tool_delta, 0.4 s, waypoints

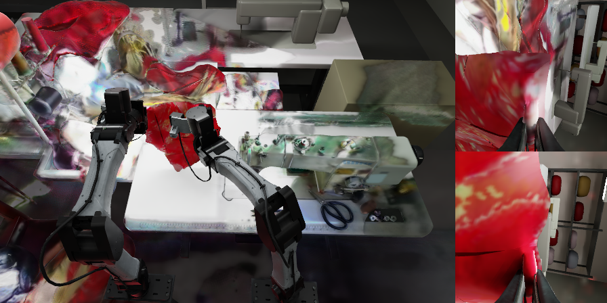R -81 680 627, -12 25 96, -4 -97 25, 9. L -270 668 608, 3 54 84, 2 -84 54, 9. Camera 984, 1 83 56, 100 -1 0

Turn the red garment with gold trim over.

R494544481489497502491 L504542489482502500491
